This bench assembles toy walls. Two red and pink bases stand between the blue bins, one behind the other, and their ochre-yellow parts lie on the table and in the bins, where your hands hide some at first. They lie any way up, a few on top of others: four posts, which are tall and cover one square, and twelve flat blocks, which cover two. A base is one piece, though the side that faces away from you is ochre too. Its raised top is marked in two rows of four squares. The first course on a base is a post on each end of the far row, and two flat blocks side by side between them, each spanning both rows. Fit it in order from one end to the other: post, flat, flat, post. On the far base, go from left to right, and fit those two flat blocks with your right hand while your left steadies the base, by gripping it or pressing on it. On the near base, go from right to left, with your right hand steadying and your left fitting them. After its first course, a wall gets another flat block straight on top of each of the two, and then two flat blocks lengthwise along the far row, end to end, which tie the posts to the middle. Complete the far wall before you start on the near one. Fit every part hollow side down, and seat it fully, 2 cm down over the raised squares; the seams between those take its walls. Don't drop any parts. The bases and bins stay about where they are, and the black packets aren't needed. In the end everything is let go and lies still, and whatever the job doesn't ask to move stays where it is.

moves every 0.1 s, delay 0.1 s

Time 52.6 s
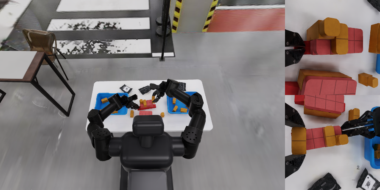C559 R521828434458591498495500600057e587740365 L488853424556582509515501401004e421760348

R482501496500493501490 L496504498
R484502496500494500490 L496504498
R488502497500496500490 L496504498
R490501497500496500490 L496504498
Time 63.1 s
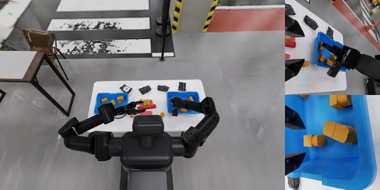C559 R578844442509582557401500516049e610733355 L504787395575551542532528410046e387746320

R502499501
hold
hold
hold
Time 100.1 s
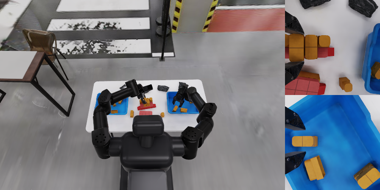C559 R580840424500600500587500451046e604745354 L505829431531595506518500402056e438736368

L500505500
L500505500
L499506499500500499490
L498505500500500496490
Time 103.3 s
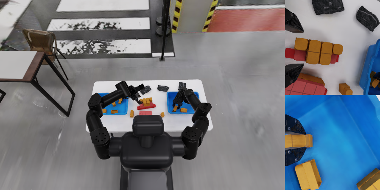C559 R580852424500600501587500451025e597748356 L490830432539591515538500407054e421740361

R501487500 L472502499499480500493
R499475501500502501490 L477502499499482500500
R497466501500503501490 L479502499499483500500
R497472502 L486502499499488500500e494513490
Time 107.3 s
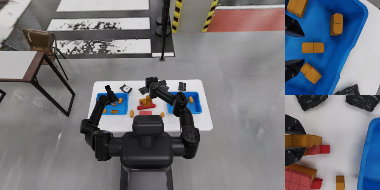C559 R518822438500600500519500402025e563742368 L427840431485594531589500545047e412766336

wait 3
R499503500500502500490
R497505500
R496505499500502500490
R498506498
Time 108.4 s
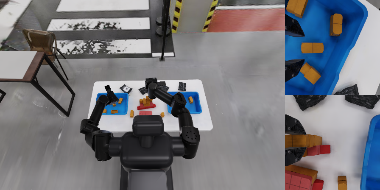C559 R517824437500600500516500401025e561743368 L427840431485594531589500545047e412765336

R500505500
R499505499
R499506500
R499507500
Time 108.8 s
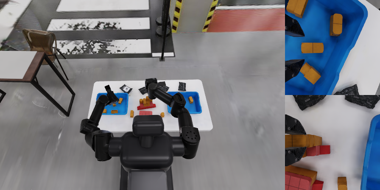C559 R517826438500600501516500401025e560743368 L427840431485594531589500545047e412765336

R500508499
R500507499
R499507498
R499508498
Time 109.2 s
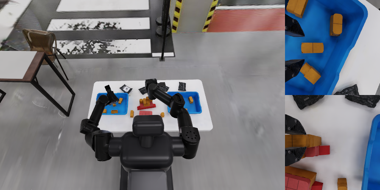C559 R517828438500600500516500401025e559744367 L427840431485594531589500545047e412765336

R499507498
R499504499
R499502499
R500502499
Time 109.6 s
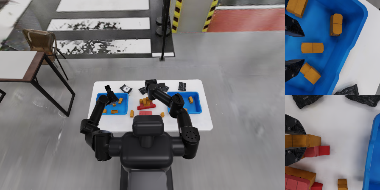C559 R517830438500600500516500401025e558745367 L427840431485594531589500545047e412765336

R500502499
R499502499
R499502499
R500502499
R500500500
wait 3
R500500500500500500514 L498507503
R500500500500500500514 L497515505500499500500
R500500500500500500512 L496523506
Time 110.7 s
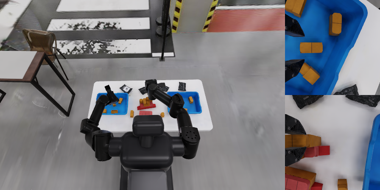C559 R517830438500600500516500401033e558744367 L426843432484594531589500546047e414765337

R500500500500500500505 L497526507
L496521505
L497514503
R500494500 L498507502499500501460
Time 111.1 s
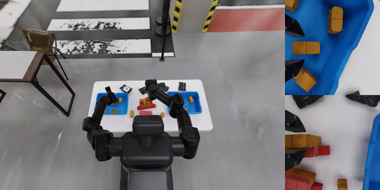C559 R517830438500600500516500401037e558744367 L425851434484594531589500546047e416765340

R500487500 L500502501499500500460
R513481495502496499500 L501500500500500500463
R525480491503492498500 L500500499500500500476
R531487488505487496522 L500500499500500500476
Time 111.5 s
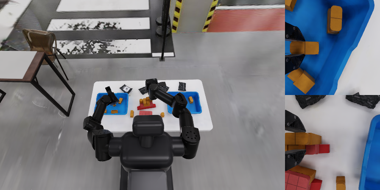C559 R522824436501600502521501402037e568744367 L425852435484594530589500546025e417765341

R527492486506483495522 L499500499500500500476
R525496485505482495517 L500493499
R524497486505482495506e540486494 L500486499
R521498488505483496500e535483495 L502474501500502500490
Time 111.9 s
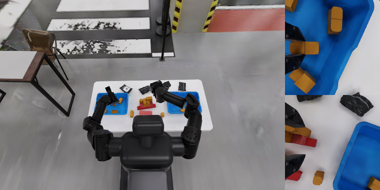C559 R532822430506599510544507411059e585742365 L425849435484594530589500546025e416764340

R520496491505484495500 L504466501500505500490
R514498494504489496500 L504472503501505500490
R514498493504488496500 L511475504502510500490
R518497492505484496500 L521475501501516500490
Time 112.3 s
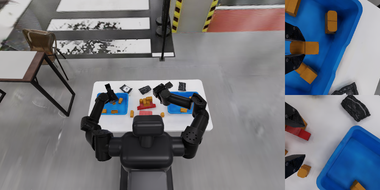C559 R538821427509598518561509422059e596737362 L427839434486594531593501538025e413762340

R521497491505482495500 L526477503501519500490
R520497490505482495500e527484489 L527482503501520500490
R519497490506482495500e526484488 L525487501500520500490
R522497491506483495500 L524489501500520500490
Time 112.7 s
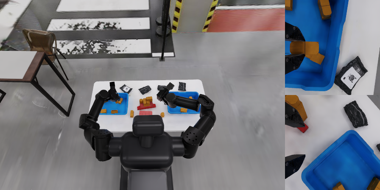C559 R545820424509596527578510438059e605734358 L437833434495594533599500514025e411759342

R521498489505483495500 L523491502501519500490
R521497490505483495500 L523491501501519501490
R521497489505482495500 L523492500500520501490
R522497489505482495500 L523492501500520500490
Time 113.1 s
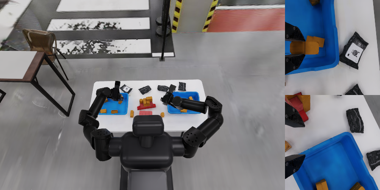C559 R554819421507593537592508461059e615729351 L446830434505594534599500486025e411754346

R524497488505483495500 L521492501501519500490
R525497488506483496500 L521492501501520501490
R526497487505484496500 L522493500500520501490
R528497485505485495500 L522492500500520501490
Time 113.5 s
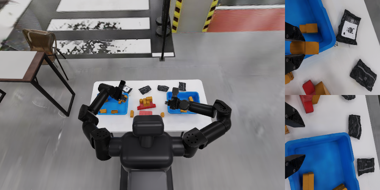C559 R565818416502589546599504489059e625724341 L456827434516594530590499456025e412748351

R523497489504488496500 L522493500501520501490
R518498490502492498500 L522493500501520500490
R509498496501496499500 L522493500500520500490
R504499498 L521493500501519501490
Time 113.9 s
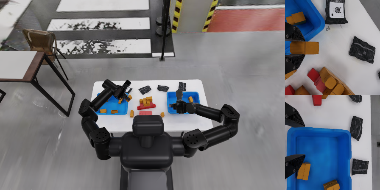C559 R572818412499587550600500501059e630721333 L465825434524594525573499432025e413742356

L523493500501519501490
L525494499500520501490
L525493500500520501490
L525493500500520501490
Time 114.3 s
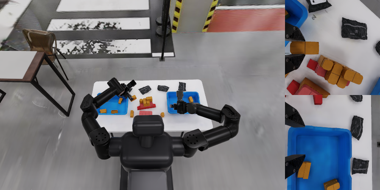C559 R572817412499587550600500502059e630721333 L475822434529594518554500416025e415736360

L526493500501519500490
L525494500501517500490
L516496500500511501490
L513497501500508501490
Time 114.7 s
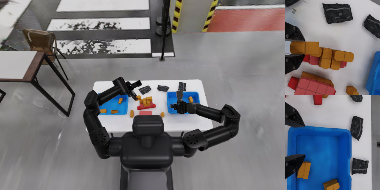C559 R572817412499587550600500502059e630721333 L485820433533594511532500405025e420732363

L513498502500507500490
L513498501500506500490
L510499501501505500490
L508499501501504500490
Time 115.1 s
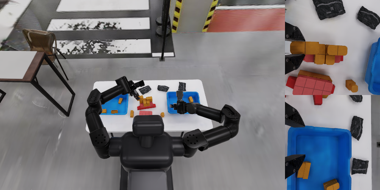C559 R572817412499587550600500502059e630721333 L490819434534594508522500403025e424731365

L506499500500503500490
L505501501
L504504501
L503507500500501501490
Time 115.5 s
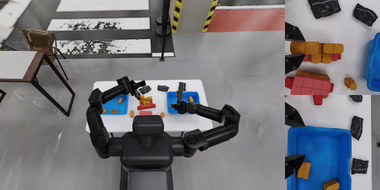C559 R572817412499587550600500502059e630721333 L493819434534594507519500402025e426731366

L502507500
L501504499
hold
hold
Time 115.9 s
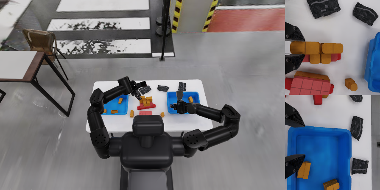C559 R572817412499587550600500502059e630721333 L494821434533594507518501402025e427732367

hold
L501503500
L503504500
L505505499
L505505500
L502505500
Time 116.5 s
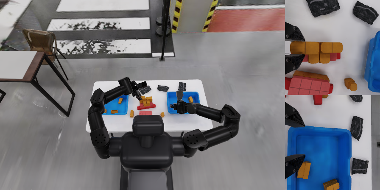C559 R572817412499587550600500502059e630721333 L495822434533594506518500402025e428732367

L500506501
L500506501
L500505500
L500504500
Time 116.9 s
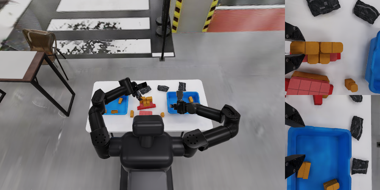C559 R572817412499587550600500502059e630721333 L495824434533594506518500402025e429734367

L500504501
L500505501
L501505501
L500507500
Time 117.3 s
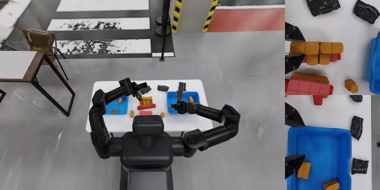C559 R572817412499587550600500502059e630721333 L495826434534594507518500402025e430734367

L500508500
L500507500
L500507500
L499507500
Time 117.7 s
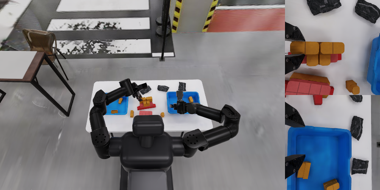C559 R572817412499587550600500502059e630721333 L496828434533594506518500402025e431736366

L499506500
L499503500
L499503499
L499503499
